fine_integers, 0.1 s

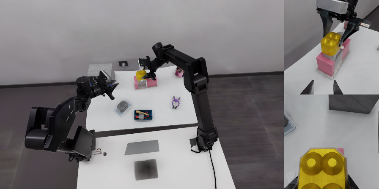R 443 -31 124, -5 69 -72, 100 9 1, 52. L 346 127 207, 54 -77 -35, -82 -57 0, 21. Camera -115 12 931, 46 -3 -89, -10 -100 -2
44346,-3131,12388,-16773,-18482,-6914,5184,34629,12654,20661,19711,-10301,13707,2054

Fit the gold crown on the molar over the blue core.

44338,-3150,11754,-16652,-18386,-7097,1140,34630,12657,20657,19710,-10301,13710,2180
